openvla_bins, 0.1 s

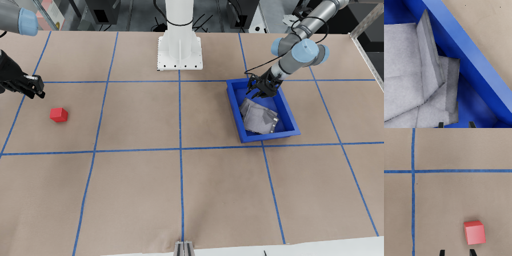R -567 -122 641, -5 41 91, -100 2 -6, 34. L 296 -170 885, -34 33 88, -79 -61 -8, 33. Camera 803, 5 -41 -91

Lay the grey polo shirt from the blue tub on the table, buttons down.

128 128 128 128 128 128 98 127 129 130 128 128 128 98
